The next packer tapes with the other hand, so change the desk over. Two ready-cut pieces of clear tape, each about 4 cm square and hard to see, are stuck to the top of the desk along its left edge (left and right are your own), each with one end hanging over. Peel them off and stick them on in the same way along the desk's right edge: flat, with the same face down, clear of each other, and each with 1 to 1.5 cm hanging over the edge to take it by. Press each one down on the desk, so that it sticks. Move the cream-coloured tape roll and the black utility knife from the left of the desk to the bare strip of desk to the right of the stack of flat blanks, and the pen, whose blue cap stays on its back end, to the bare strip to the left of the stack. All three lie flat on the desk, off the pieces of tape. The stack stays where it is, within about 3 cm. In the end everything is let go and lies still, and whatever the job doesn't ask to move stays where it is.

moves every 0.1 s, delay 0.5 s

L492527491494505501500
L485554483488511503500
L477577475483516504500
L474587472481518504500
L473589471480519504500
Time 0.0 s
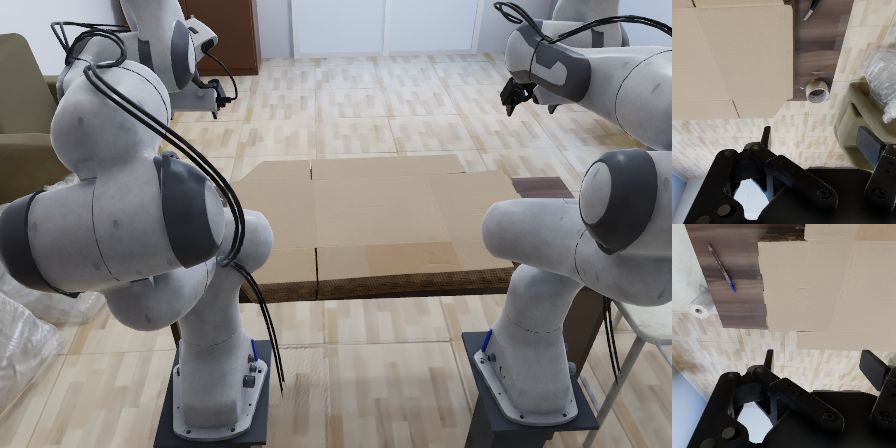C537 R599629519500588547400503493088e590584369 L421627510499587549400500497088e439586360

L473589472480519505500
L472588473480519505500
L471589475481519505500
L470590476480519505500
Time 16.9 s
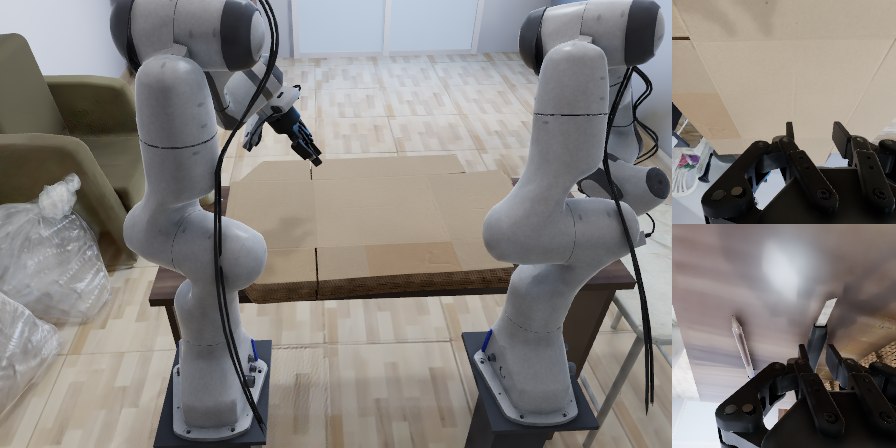C537 R644725531478582552408500461030e599573475 L485676552557582503495500600046e442562447

hold
hold
hold
hold
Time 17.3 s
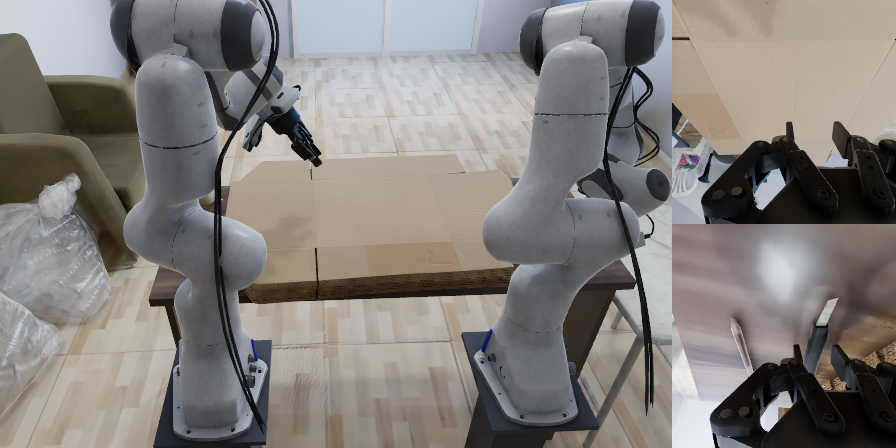C537 R643725532478582553408500461037e600573475 L485677552557582503495500600046e442562447

R499490500
R499480500
R500460500
R501441499499500499500
R510437503491502496540
R515440507483504493540
R516456510480504491540
R517472513479505490531
R520484513479505490522
R523492513478505489512
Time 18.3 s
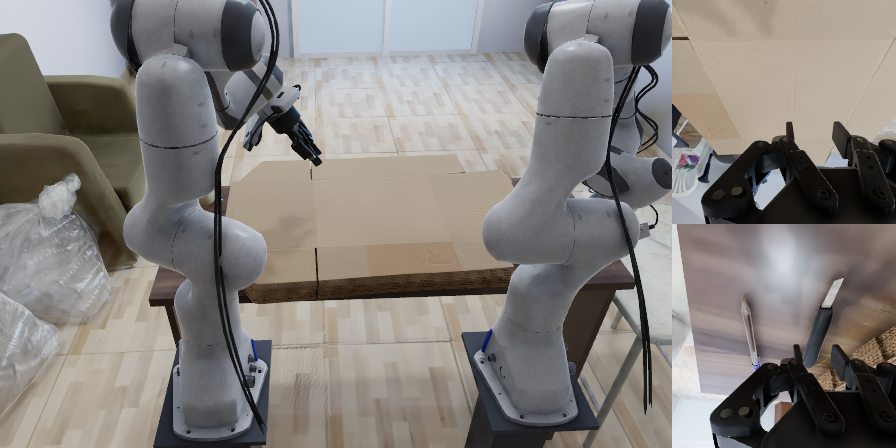C537 R645718533477583550409500459038e600570470 L485676552557582503495500600046e442562447

R531495515475505487500
R535498518471505486500
R529505515477504489500
R523513512483504491500
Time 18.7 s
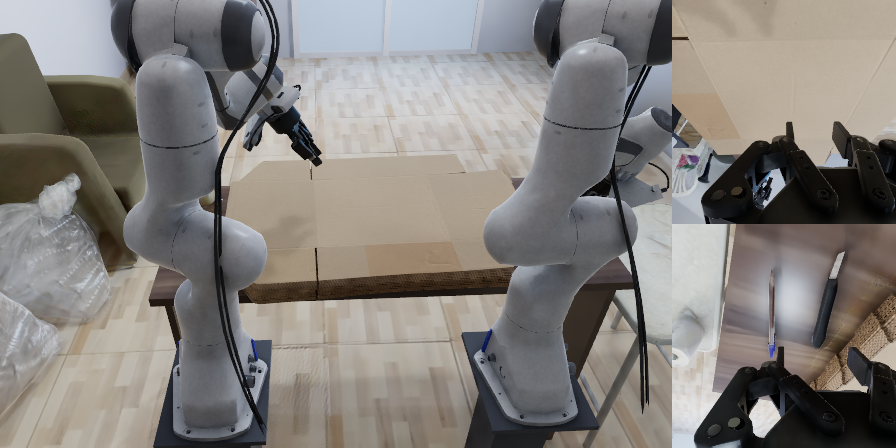C537 R650705536483593533408498460072e599564459 L485677553557582503495500600046e442562447

R515513506490503494500
R510508501493502496500
R506501502496502497500
R503496503498502498500
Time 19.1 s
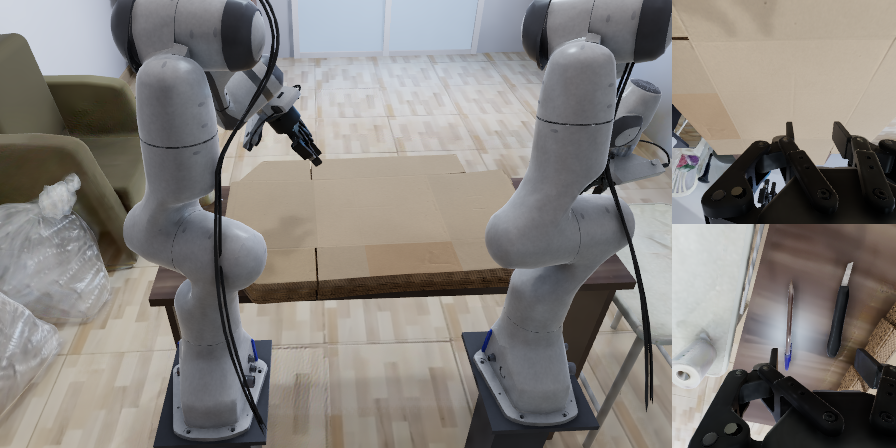C537 R656702540493599512407498462080e596567465 L485677553557582503495500600046e442562447

R502494503
R501494502
R500495501
R499497501
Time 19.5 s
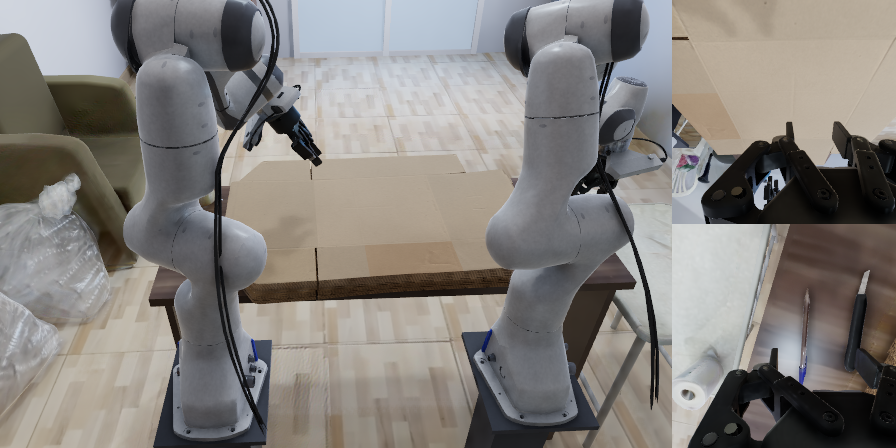C537 R661707541499600501407499463080e593572475 L485677553557582503495500600046e442562447

R499498500
hold
hold
hold
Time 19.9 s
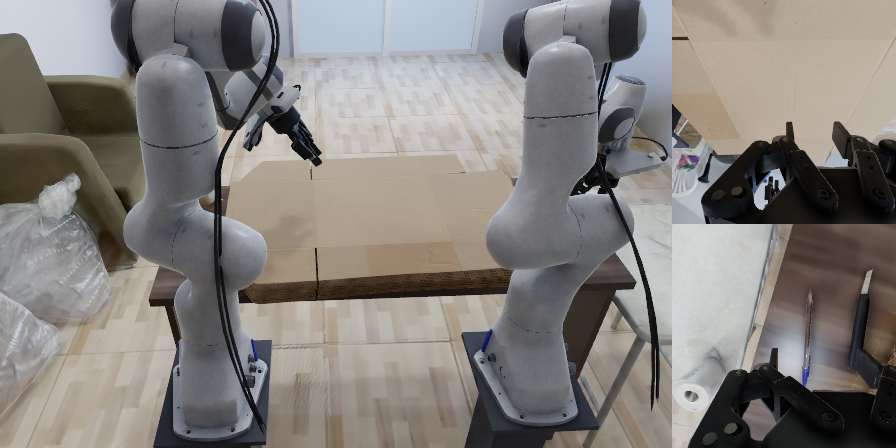C537 R661706542500600500407500465080e592572475 L485677553557582503495500600046e442562447

hold
hold
hold
R501511492500500500460
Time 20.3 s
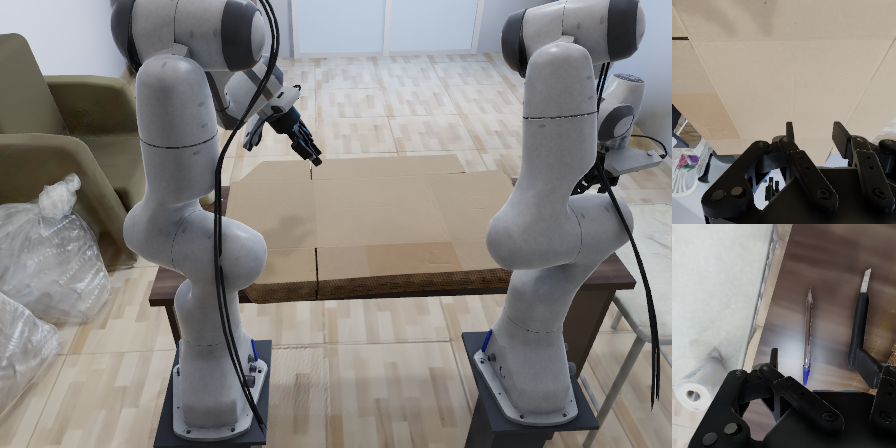C537 R661706542500600500406500465080e592572475 L485677553557582503495500600046e442562447

R503522484500500500460
R505532478501499500462
R507539476502499500472
R507542484502499499482
R506543492502499498492
R505537499502498498500
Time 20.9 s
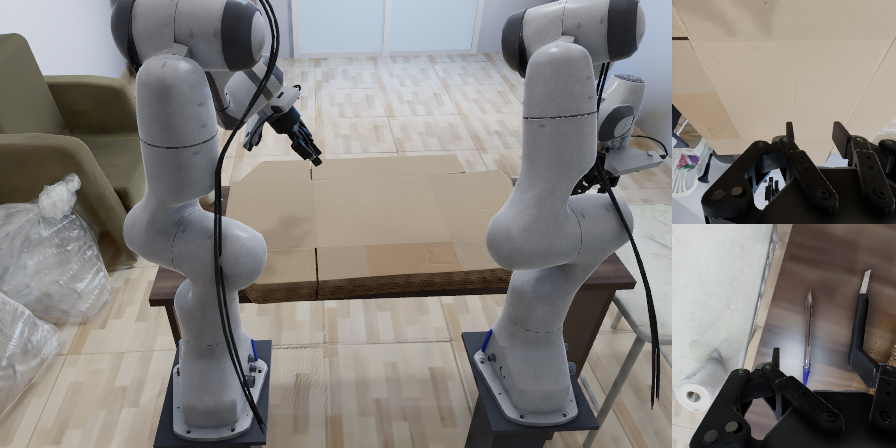C537 R661706541500600499406500465071e592572475 L485677553557582503495500600046e442562447

R505532502503498498500
R506525504503498498500
R507519505503499498500
R508513506503499498500
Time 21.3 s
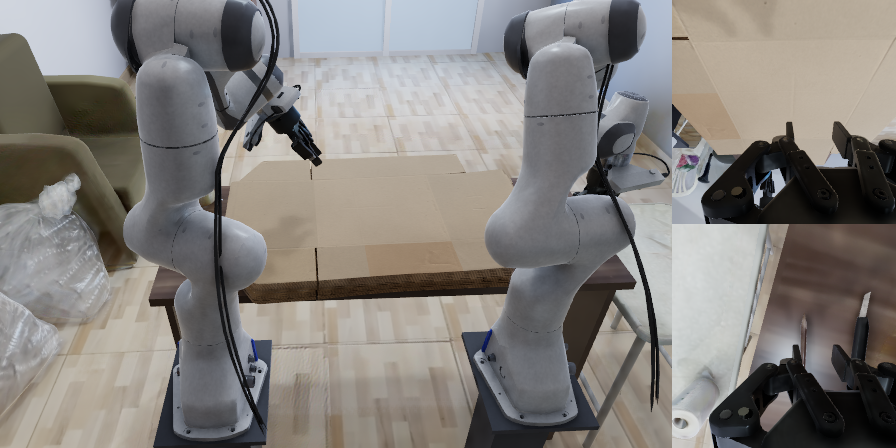C537 R662715534498600498406498466038e594574478 L485677553557582503495500600046e442562447

R507510506503499498500
R507508506503499498500
R507507505503499498500
R507507505503499498500
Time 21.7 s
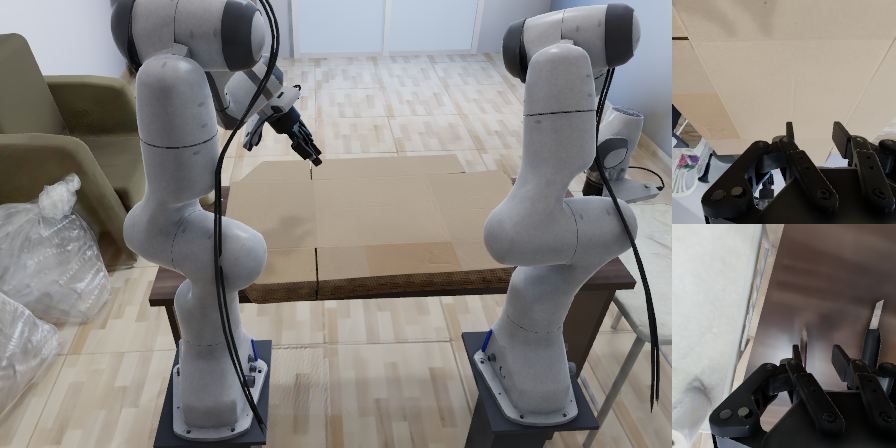C537 R661723533498600498406497466038e595578482 L485677553557582503495500600046e442562447

R507507504503499498500
R505506503502499498462
R504504502501499499462
R502502502501499500466
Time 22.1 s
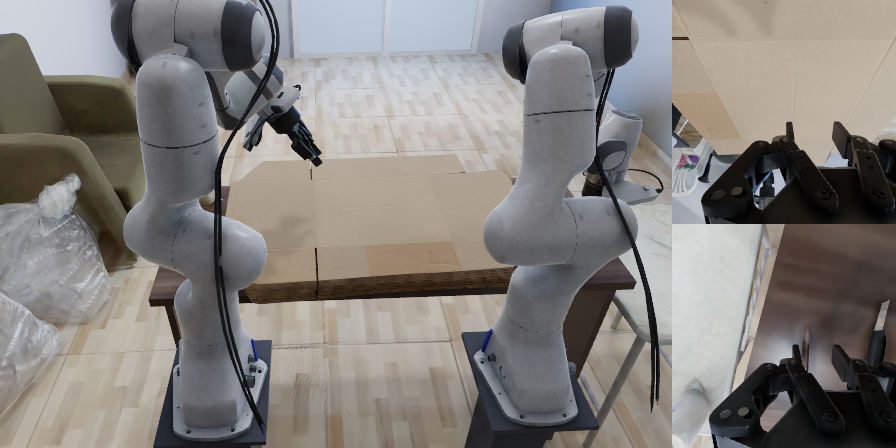C537 R661725533498600497406498466038e595579484 L485677552557582503495500600046e442562447

R500500501501499500476
R500499501500500500485
R499499500500500500493
R499499500500500500493
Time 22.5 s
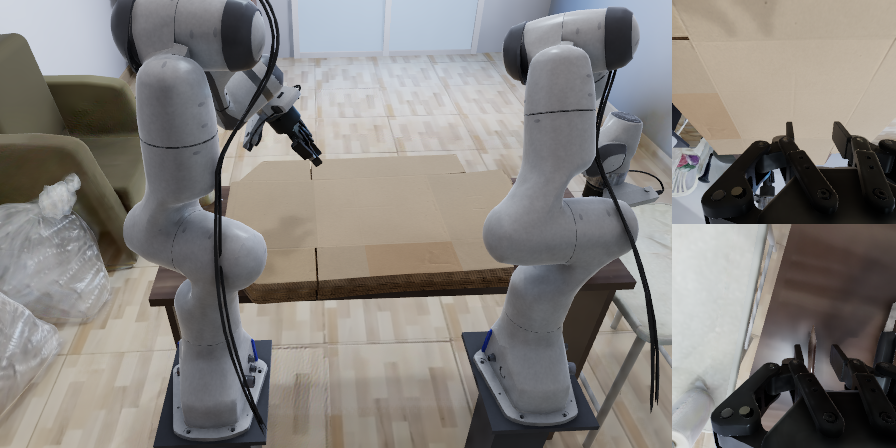C537 R663726534500600500406500465030e596580484 L485677552557582503495500600046e442562447

R499499499500500500493
hold
hold
hold
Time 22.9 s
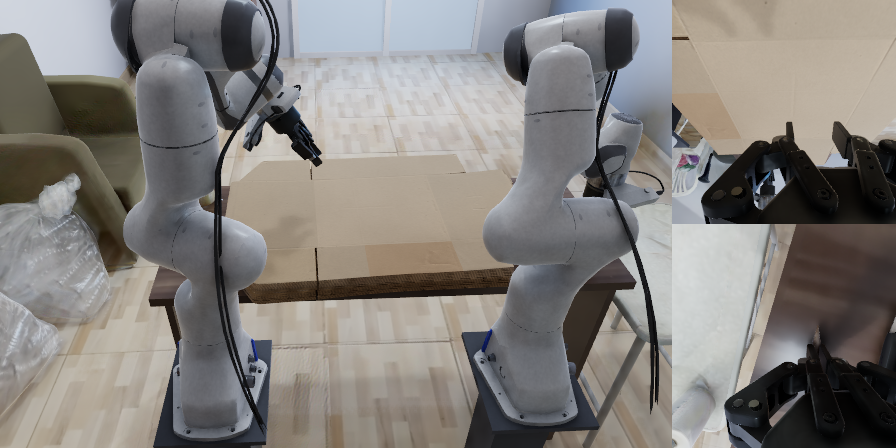C537 R663727534500600500406500465007e597580485 L485677552557582503495500600046e442562447

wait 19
R500490500
R500480500
R500452500
R498428499
R487416500500500503493
R477414500501499505493
R456432501501494506493
R441449502500489506493
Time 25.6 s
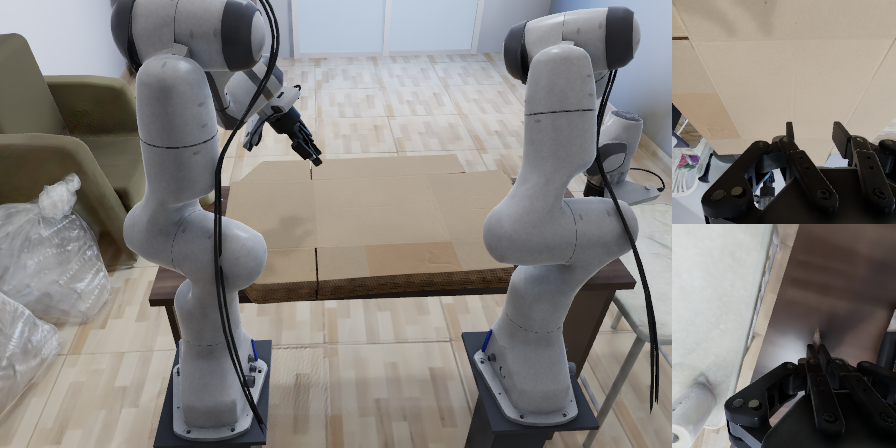C537 R664724534502600500407502463007e596578482 L485677552557582503495500600046e442562447

R422471505500483505493
R411485507499479504493
R406494508499477503493
R405497510499476502493
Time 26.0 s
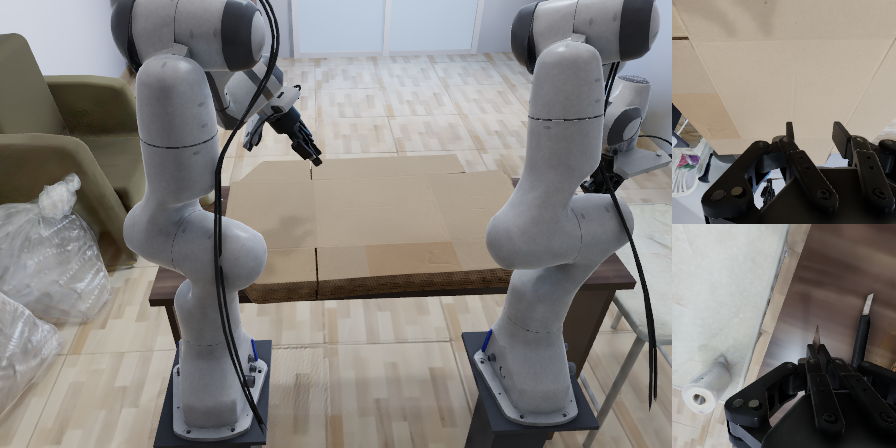C537 R664701536505600500408504460007e594568468 L485677552557582503495500600046e442562447

R408497511499476501493
R411497513499476500493
R414497514499475500493
R415498514499475499493
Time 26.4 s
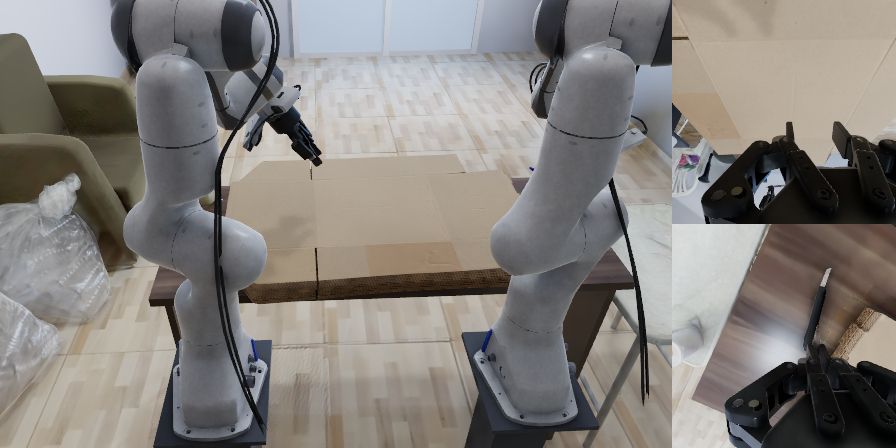C537 R642692539501600501418502443007e597561451 L485677552557582503495500600046e442562447

R416499515499474499493
R416499516499474499493
R417500518499473499493
R417501522499473499493
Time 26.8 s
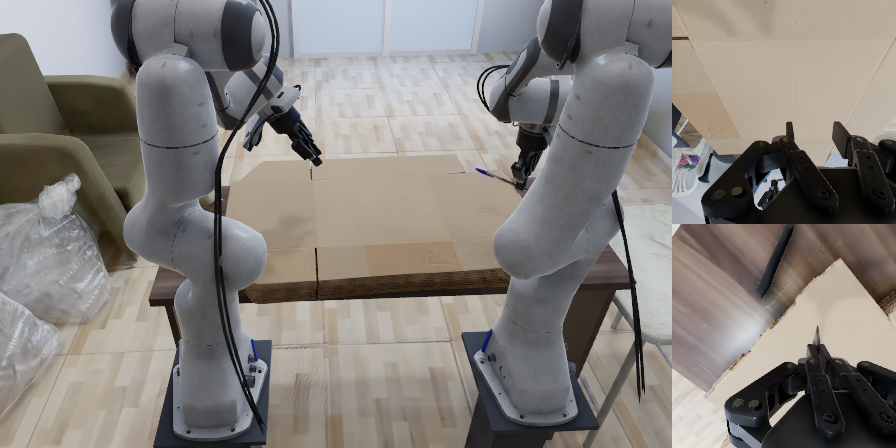C537 R611692543499600501436500423007e595560446 L485677552557582503495500600046e442562447

R416504524498473499493
R415506525497473498493
R414507524497475498493 L519513501
R412508522496477498493 L539526502
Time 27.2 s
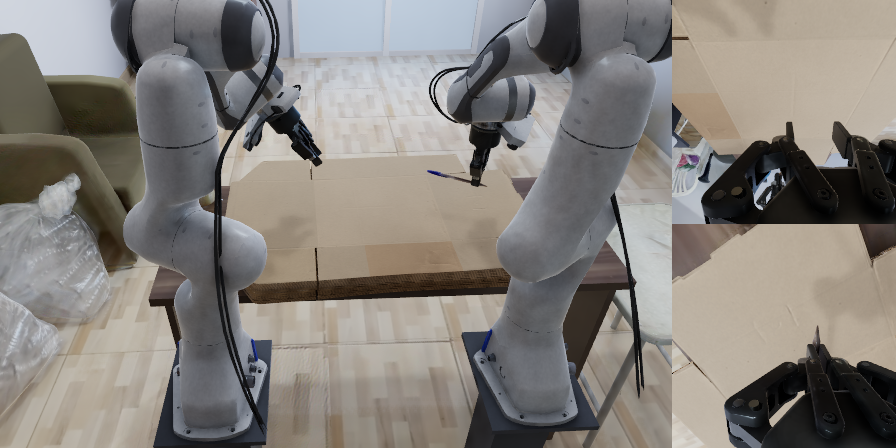C537 R583691546499600502460501408007e591560447 L485677552557582503495500600046e442562447

R411508517496484498493 L550533503
R410508512495490498493 L552539506
R430509508495495498493 L546537509
R450509506495500498493 L539532511
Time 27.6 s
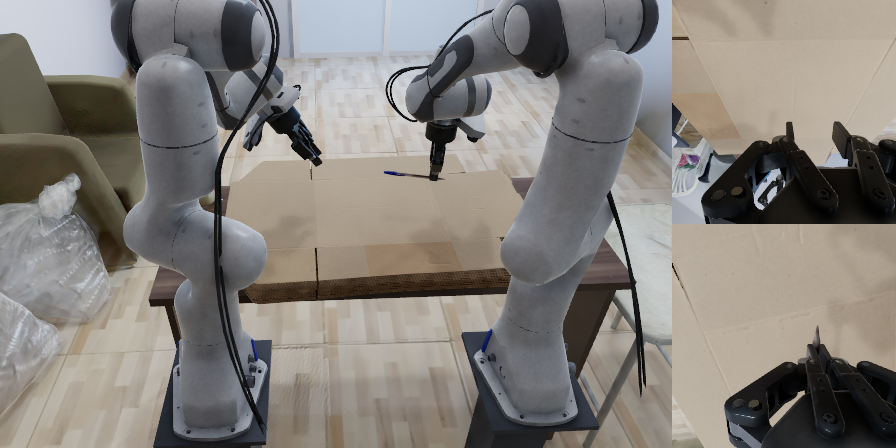C537 R556689550498600504487504401007e582561451 L485677552557582503495500600046e443562448

R474509506495502498493 L528524511
R489508506496503499493 L519518511502500502500
R496506505496503499493 L510512510502499502500
R497506503496503499493 L504509509503499502500
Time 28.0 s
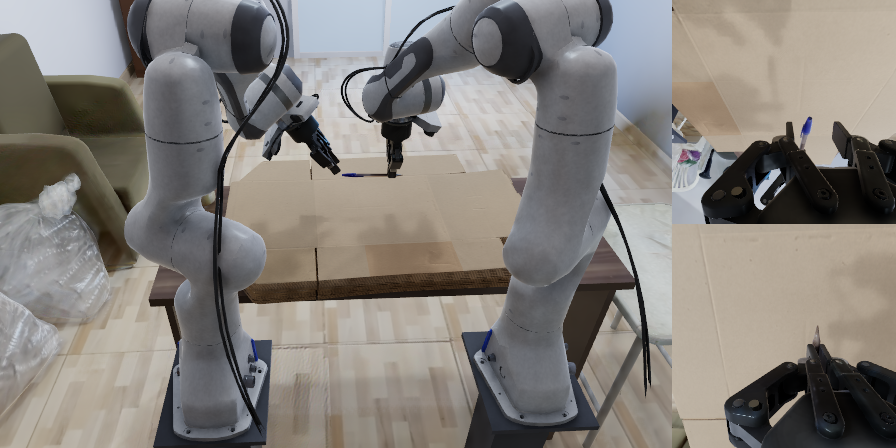C537 R529689553498600504506504400007e572565456 L498683551559581501496502600046e447564451

R498506502496503499493 L502507507503499501500
R498506502495503499493 L502506506503499501500
R498506503496503499493 L502506506503499501460
R498505503498502499493 L501506506503499502460
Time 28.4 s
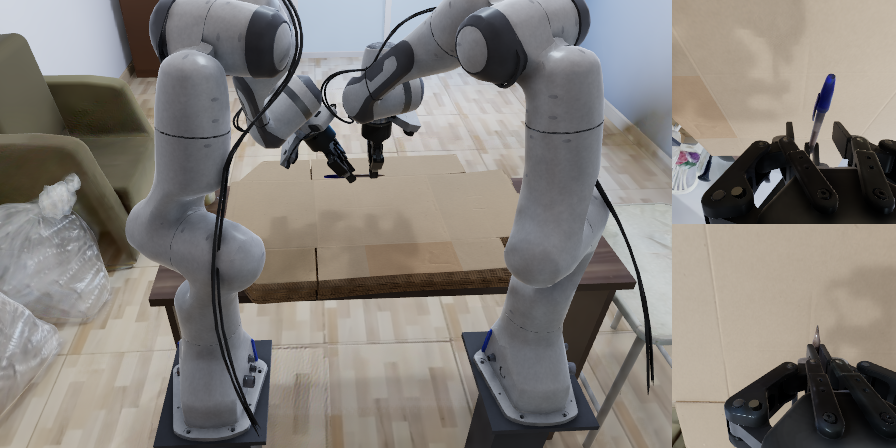C537 R520690554499600504508504400007e567567458 L507689552558581500496503600046e452567456

R499503503 L501506504502499502460
L502505502501499501468
L502503501501500500478
R500498499 L501501501500500500487
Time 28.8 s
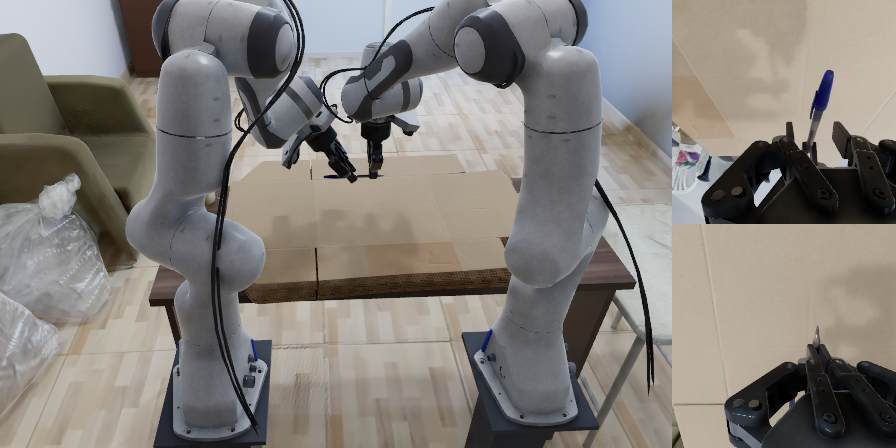C537 R519690554499600502506502400007e566567459 L508689552558581500496502600044e452568457

R499497499 L501500499500500500493
R499497499 L500500499500500500493
R499497499 L500500499500500500493
R499497499
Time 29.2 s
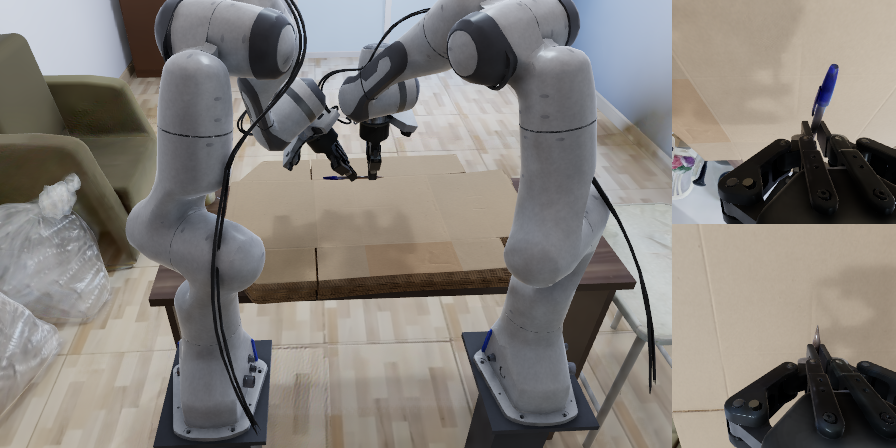C537 R519692555501600500505500400007e564569461 L508691554557582503495500600010e453568457

R499497499
R499497499
R499497499
R499497499
R499497499
R499497499
R499497499
R499497499
R499498499
R499498499
R499498499 L500501498
R499499498 L500501498
R499499498 L500502498
R499500498 L500502498
R499500498 L500502498
R499500498 L500503498
R498500498 L500503498
R499500498499500500538 L500503498
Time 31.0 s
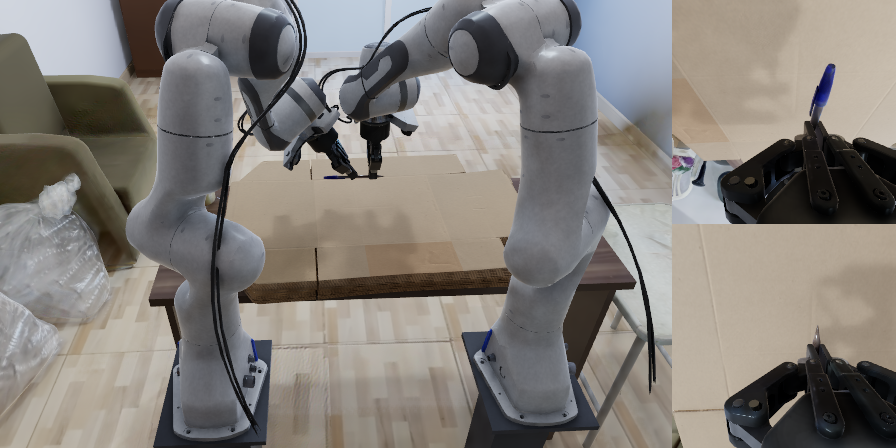C537 R520691555500600500505500400008e565569461 L508690554557582503495499600008e453568457

R499500498499500500538 L500503498
R499501498499500500535 L499502498
R505506500499500499526 L498501499
R509510501498500498516 L498499500
